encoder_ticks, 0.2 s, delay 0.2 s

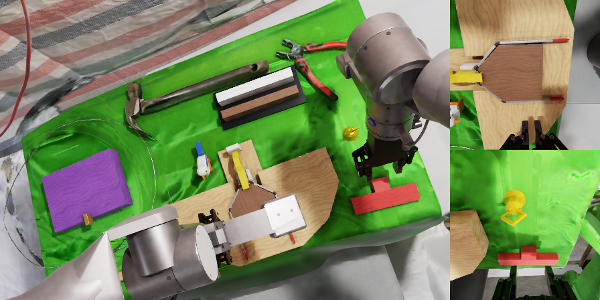R joints 33 27 -56 -54 131 68 -73, 301 -235 60, -40 2 -92, -5 -100 0, 39. L joints -60 17 116 -87 -52 58 -5, 275 51 74, 0 0 -100, -100 -3 0, 8. Camera 278 -105 713, 21 16 -96, -29 -93 -22
2422,2359,1405,1428,3537,2822,1213,39,1371,2245,3366,1058,1460,2708,1996,8

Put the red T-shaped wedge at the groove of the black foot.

2427,2334,1346,1499,3417,2808,1381,40,1371,2245,3366,1058,1460,2708,1996,8
